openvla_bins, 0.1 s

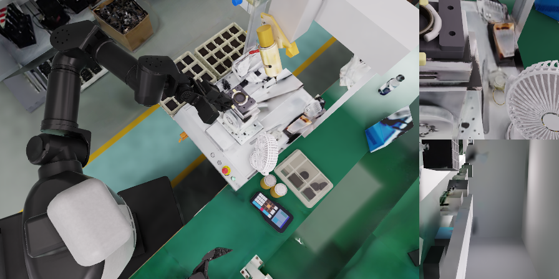R 99 382 777, 89 -45 0, 44 85 -29, 92. L 75 -122 928, 65 16 74, -63 66 41, 0. Camera 1227, 0 -31 -95

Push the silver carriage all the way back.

128 128 128 128 128 128 255 132 125 129 128 128 128 0
